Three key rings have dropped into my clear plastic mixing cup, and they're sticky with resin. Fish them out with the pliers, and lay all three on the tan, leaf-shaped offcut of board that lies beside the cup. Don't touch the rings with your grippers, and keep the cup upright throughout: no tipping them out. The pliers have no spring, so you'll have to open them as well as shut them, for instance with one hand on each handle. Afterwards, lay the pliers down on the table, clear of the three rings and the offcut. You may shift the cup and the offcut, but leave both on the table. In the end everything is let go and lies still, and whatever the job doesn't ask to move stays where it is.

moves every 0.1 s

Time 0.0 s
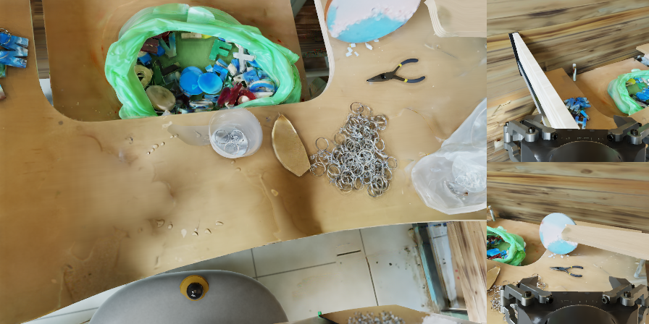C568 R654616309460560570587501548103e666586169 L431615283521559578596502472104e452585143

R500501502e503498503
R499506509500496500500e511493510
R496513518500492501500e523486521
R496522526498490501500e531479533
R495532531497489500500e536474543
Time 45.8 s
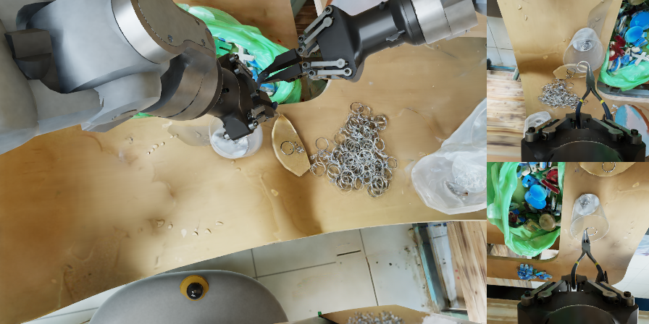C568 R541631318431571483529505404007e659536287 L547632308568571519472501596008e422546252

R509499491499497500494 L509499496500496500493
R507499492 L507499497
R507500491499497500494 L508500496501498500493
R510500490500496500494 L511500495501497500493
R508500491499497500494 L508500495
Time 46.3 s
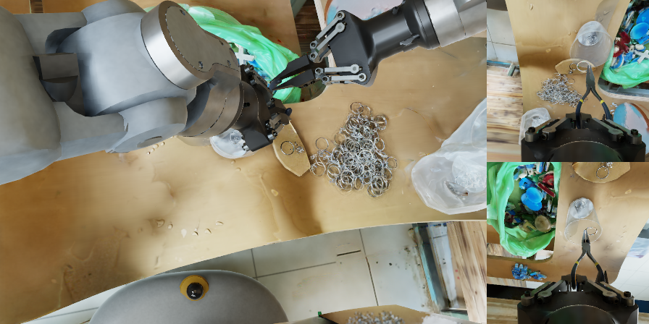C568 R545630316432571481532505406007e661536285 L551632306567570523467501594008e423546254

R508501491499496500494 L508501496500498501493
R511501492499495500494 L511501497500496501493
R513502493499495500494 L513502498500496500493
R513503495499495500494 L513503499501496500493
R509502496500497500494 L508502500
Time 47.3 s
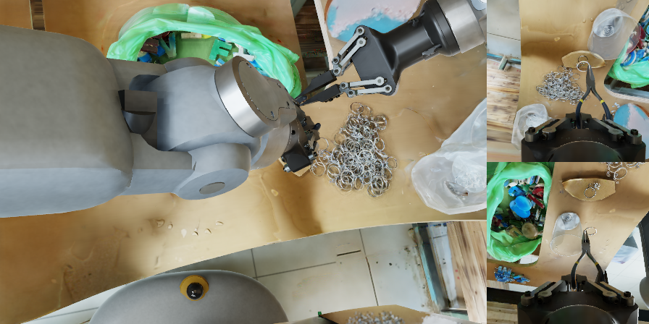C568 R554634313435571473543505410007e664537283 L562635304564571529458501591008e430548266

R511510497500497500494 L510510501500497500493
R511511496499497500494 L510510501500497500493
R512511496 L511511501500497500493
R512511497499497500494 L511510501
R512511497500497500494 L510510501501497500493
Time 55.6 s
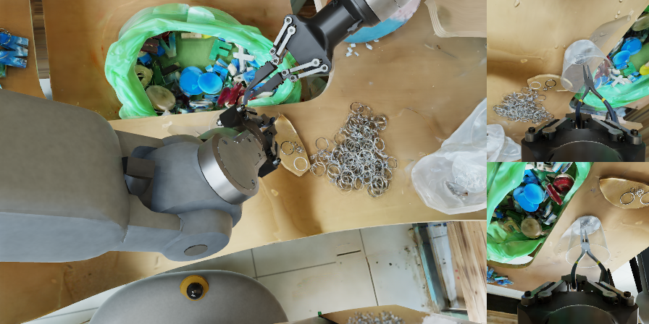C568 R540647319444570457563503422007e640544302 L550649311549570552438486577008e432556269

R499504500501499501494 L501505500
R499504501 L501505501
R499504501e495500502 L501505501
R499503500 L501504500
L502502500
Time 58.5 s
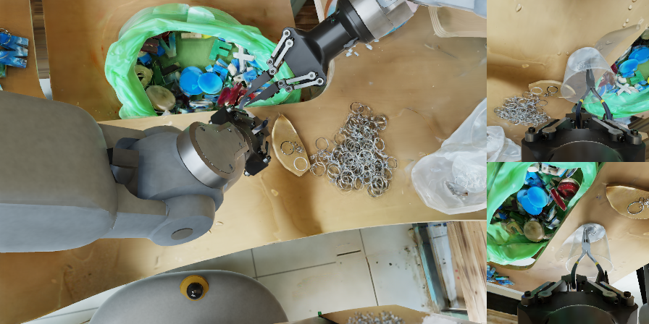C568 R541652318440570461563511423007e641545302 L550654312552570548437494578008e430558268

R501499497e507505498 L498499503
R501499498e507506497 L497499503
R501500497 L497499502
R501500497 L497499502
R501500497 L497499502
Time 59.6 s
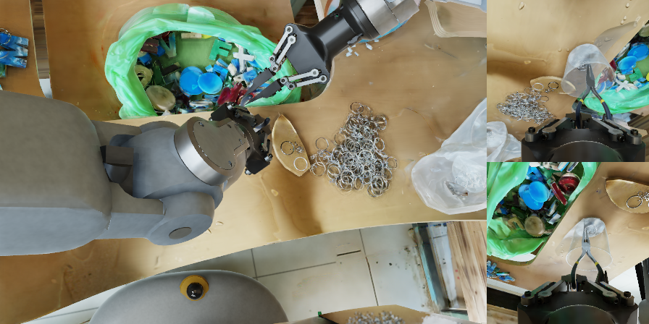C568 R540648318440570461563511423007e644545300 L549650311553570547438494578008e429556265

R499485498500503500494 L495485501499502500493
R499491498 L496490502
R500491499499503499494 L496490503500502500493
R500489498498505499494 L495488501499504500493
R500491500499504499494 L496490504
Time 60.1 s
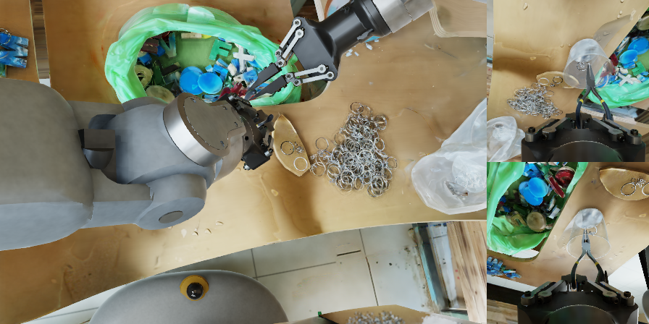C568 R540643317439570464558509419007e646542298 L549644310556571543443497582008e426552261

R500491500500503499494 L496491504500503500493
R500489499499505499494 L495488502500504500493
R499491500500504500494 L495490504
R500491499499503500494 L495490503500502500493
R500489498499504499494 L495488502499504499493
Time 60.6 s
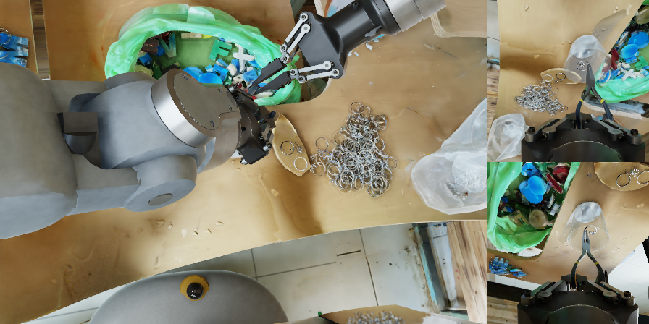C568 R539638317437570467552507415007e649539295 L548639309560571537449498586008e424549256

R500491500500503499494 L496490504
R500491500500504499494 L496490504500502500493
R500489499498505499494 L495488502499504500493
R500491500499503500494 L496490504
R500491500500503500494 L496490505500502500493
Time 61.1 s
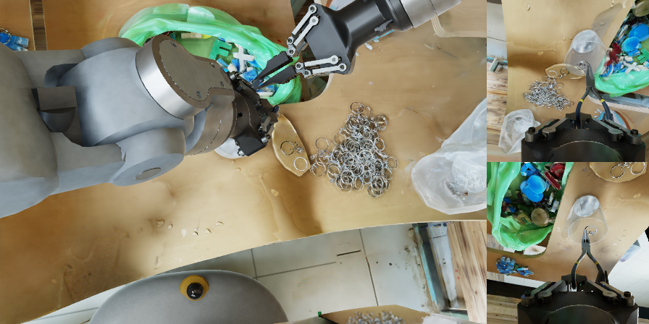C568 R539633317435570470547505412007e651536293 L547634308563571532455500589008e422547252

R500488499499505499494 L496488503499504499493
R500491500499504499494 L495490504
R499496500 L496496505
L497500505
L497500505
L497500505
L497500504
L497500504
L497500504
L497500503
L498500503
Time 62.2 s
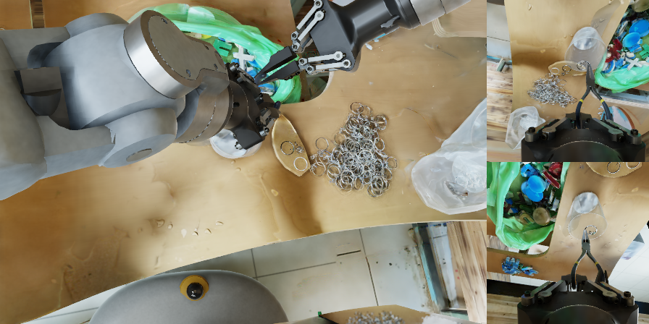C568 R539630317435571473543504410007e653535291 L547631309565570529458501591008e422546251

L498501502
L498501502
R501501498 L498501502
L498501502
L498501502
L498501502
L498501502
L498501502
L498501502
R507500499500501500494 L504500502500501501493
R513500499500503500494 L509500502500503501493
R510500499 L506500503
R510501498500502500494 L506501502500502500493
R513501499500503500494 L510501502500503500493
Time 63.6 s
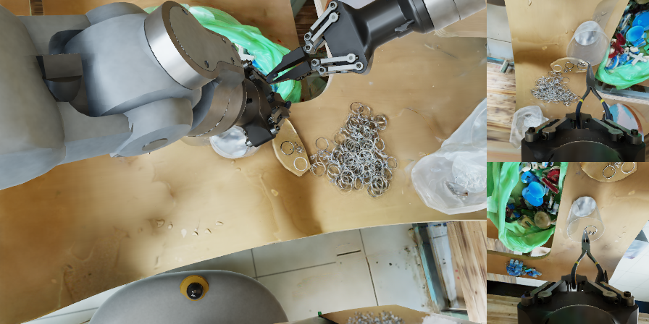C568 R543630318433570475539505408007e657535288 L550631309566571527461501592008e424545254

R510501499 L507501502
R509502500500502499494 L506501504500502500493
R512503501500503499494 L509502504500503500493
R515503503500504500494 L512503506500504500493
R515504503499504500494 L512503507500504500493
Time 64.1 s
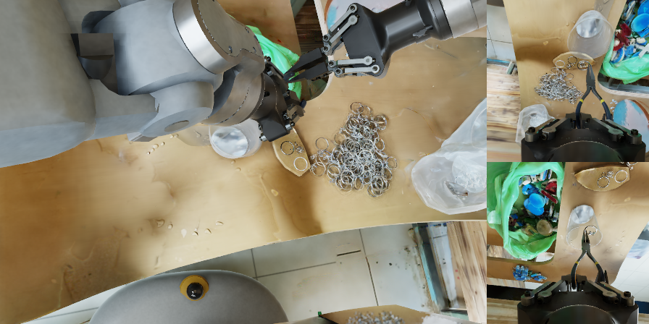C568 R549630319432570480533505406007e662536284 L555631310567571522467501594008e428544260

R509503501 L506502505
R508504501500501500494 L506503505501502500493
R511506502500502500494 L508505506501502500493
R512509502500503500494 L509508506500503500493
R510511502500503500494 L507510505
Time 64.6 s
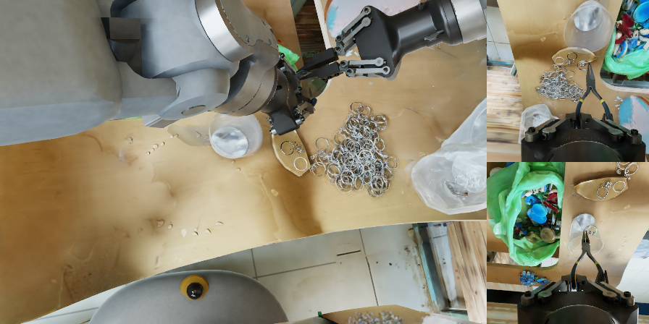C568 R554633322431570484528505404007e665537281 L560634312568570519472501596008e432544266

R509513501499502500494 L507512505500502500493
R509514501499502500494 L507513504500503500493
R509513501499503500494 L507513505500503500493
R509513501 L507512505500502500493
R509513501500502500494 L506513505500502500493
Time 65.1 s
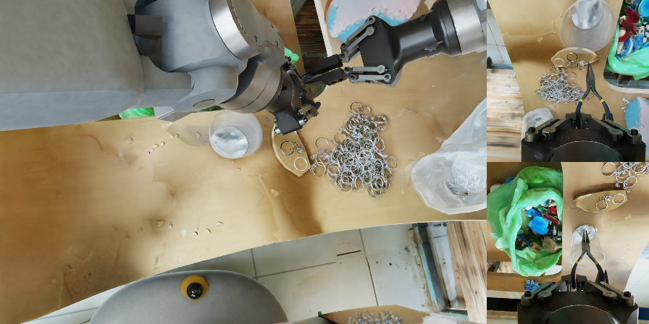C568 R558638323430570487524505403007e667540280 L564640313569570515477501597008e436546272

R509513501500503500494 L506513505500503500493
R509513501 L507513504500503500493
R509514500499502500494 L506513504
R509513501499503500494 L506513505500502501493
R509513501499503500494 L506513505500503501493
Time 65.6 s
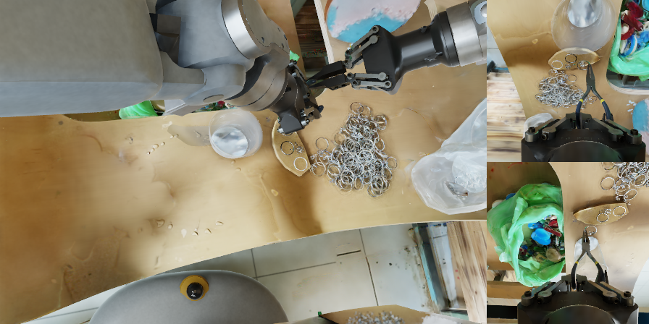C568 R562644325430570490518505402007e669542279 L568645314570571512482501598008e441549277

R507513501 L505512505
R506513500500501500494 L503512504500501500493
R504512499 L502512503
R502512498 L500511502
R501509498 L499509502
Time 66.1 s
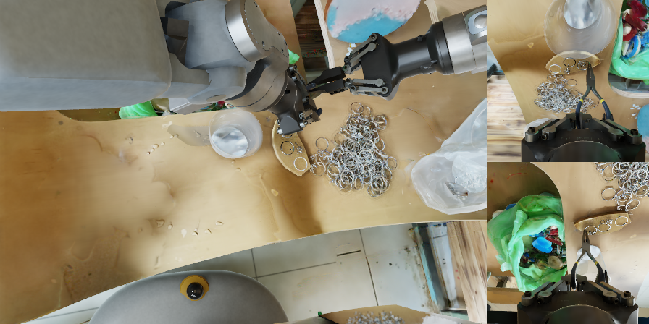C568 R564649326430570492516505401007e669544279 L570650315570571510484502599008e443551280

R501507498 L499506502
R500505500498500500494 L499504501502500500493
R500504502497500500494e492497508 L499503499503500500493
R500503502494499499494e489496512 L500502496505499501493
R501503503493499498494 L501502494507500501493
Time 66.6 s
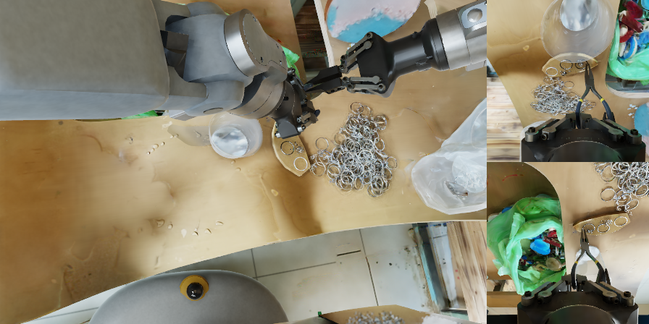C568 R564651326430570488516499401007e666544282 L569652315569570515484496599008e443552280

R501500503495500499494 L501500494505501501493
R501498501 L500497496
R501493499501500500494 L500492497499500500493
R502488498 L500487496
R502488498499500499494 L500486496494500499493
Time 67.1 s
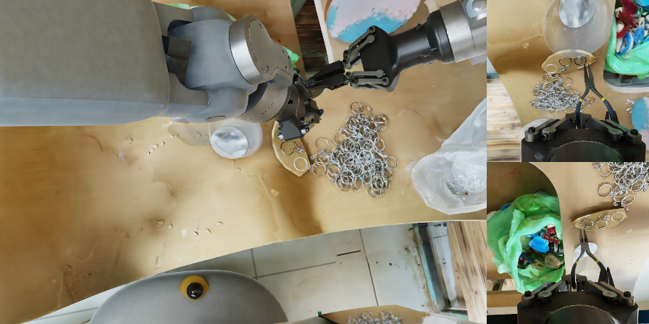C568 R564647326430570486517497401007e666543282 L570648314569570515483495598008e442550279

R501491498495500499494 L500487496490501499493
R501492499494500499494 L499488499489501499493
R501492500494500498494 L499488499489500498493
R501493499494500498494 L500489499489500498493
R501493499494500499494 L499489499489500498493e504493502
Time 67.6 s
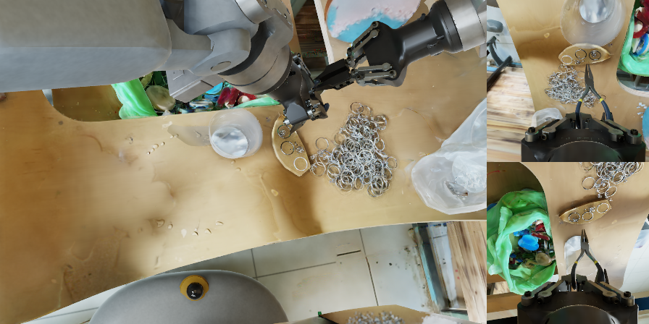C568 R564643323432570478517485403007e664541284 L569642313572570501484516597008e442548278

R501493499494501499494 L500489499489500498493
R501494499494501498494 L500490499489501499493
R502497501496500499494 L500494500494501499493
R501499503 L500498502
hold
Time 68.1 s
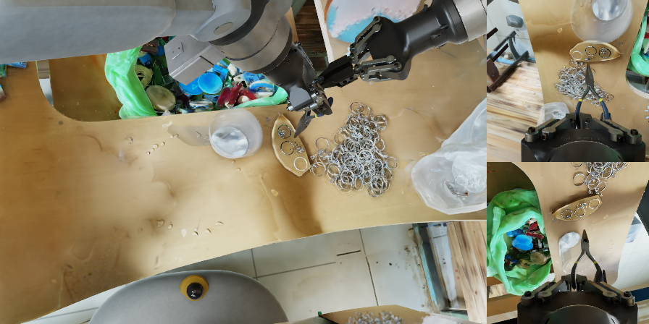C568 R564641323432569473516479404007e662540285 L569639313573568493485527595008e444546279

hold
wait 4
L500500499500500500514
L499499499500500500511
L496496499500500500509
R500499502 L494493498
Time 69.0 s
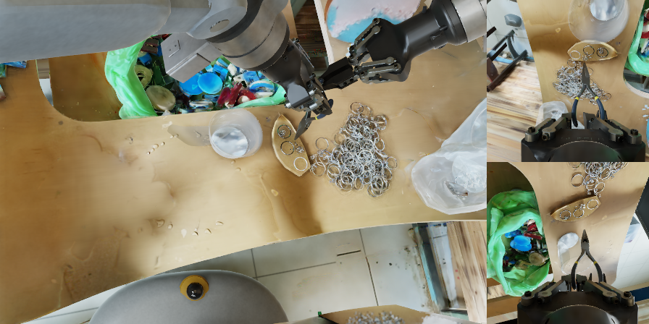C568 R564641323433568472517478404007e662540285 L568638314573568494484526595018e443546278

R500499502 L491492497
L490492496
R500502498496506498494 L490492496
R500505494491513497494 L492491495
R500507490489515497494 L492492495
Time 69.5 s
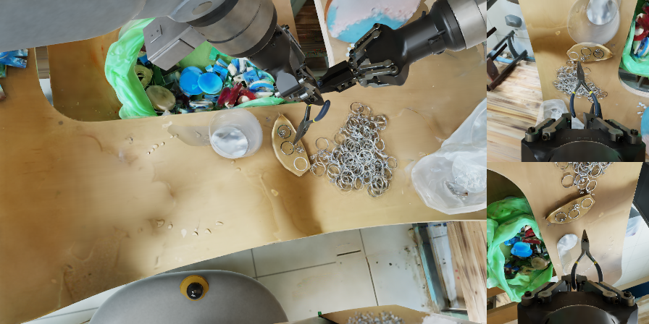C568 R564643322432569475504470405007e664540284 L563633315573568494484526595018e439543274

R500507490488514496494 L491492495
R499506490488514496494 L490493494
R499506491489514497494 L491492494
R500507490489515497494 L491493492
R500507490489515496494 L490494491499502501500
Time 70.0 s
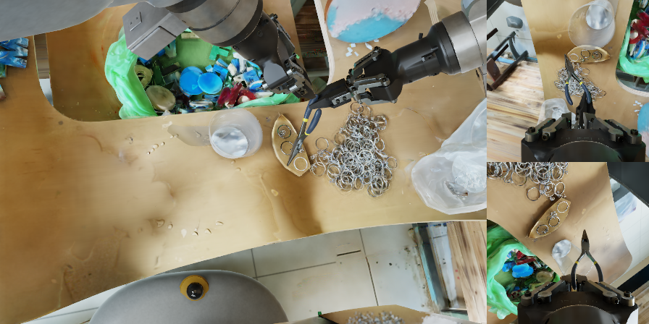C568 R564646318430569479480453414007e667542281 L558629315573568494484525595018e436541270

R500507489488514496494 L489495490499503501505
R499506490489514497494 L490494491499503500505
R499506491489514497494 L490494492498502500507
R500507488488514497494e502496497 L490494492
R500507489488514496494e499493498 L490494492499502500505
